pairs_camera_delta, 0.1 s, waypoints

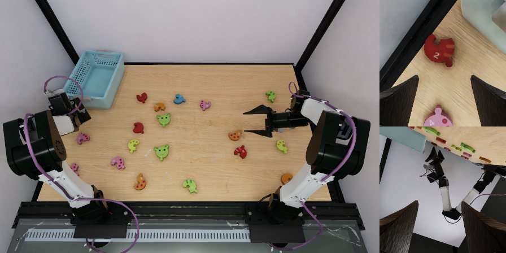R 219 -16 822, -83 9 56, 2 99 -14, 62. L -500 -29 946, -46 -22 86, 81 -50 31, 76. Camera 849, 0 -50 -86

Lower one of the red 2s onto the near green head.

R: position x=+0 y=+0 z=+1 rotation rx=-0.1 ry=-0.4 rz=-0.7 grip=+1 | L: position x=-18 y=-38 z=-8 rotation rx=+6.1 ry=-1.0 rz=+3.8 grip=+1
